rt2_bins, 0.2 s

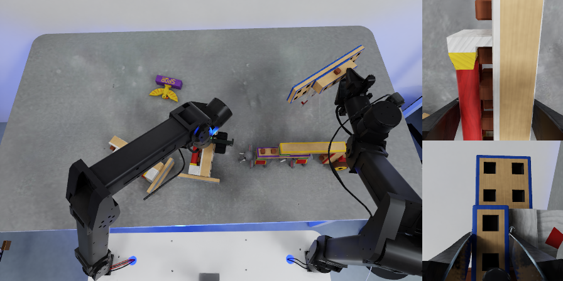R 463 -381 252, 100 7 0, 0 0 -100, 31. L 325 12 103, 23 -5 -97, -17 -99 1, 61. Camera 5 -8 847, 41 0 -91, -1 -100 0

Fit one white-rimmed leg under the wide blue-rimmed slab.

0 128 128 128 128 128 128 255 138 123 131 124 102 120 198
